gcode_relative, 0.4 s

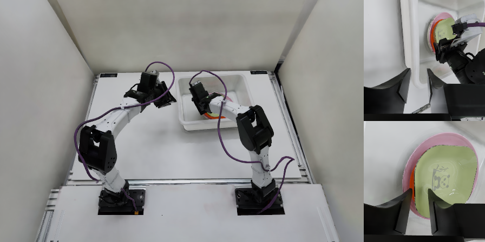R 450 -98 68, 63 -8 -77, 34 -87 37, 28. L 405 83 193, 59 -46 -66, 6 -79 61, 28. Camera -178 31 967, 52 0 -85, -1 -100 -1

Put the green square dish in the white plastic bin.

T1 G91 G1 X-16.6 Y1.6 Z62.3 A0.7 B1.8 C-1.3 S28.3
T2 G91 G1 X0.0 Y0.0 Z0.0 A0.0 B0.0 C0.0 S27.8
